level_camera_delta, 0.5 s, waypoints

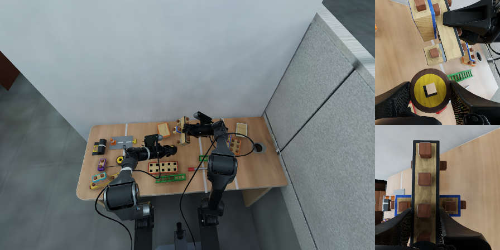R 0 895 561, -68 64 35, 70 71 7, 31. L -80 901 454, 69 58 42, 71 -65 -26, 51. Camera 1026, 0 83 56, 100 0 0

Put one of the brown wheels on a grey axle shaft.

R500500500500500500469 L502493513501500500460
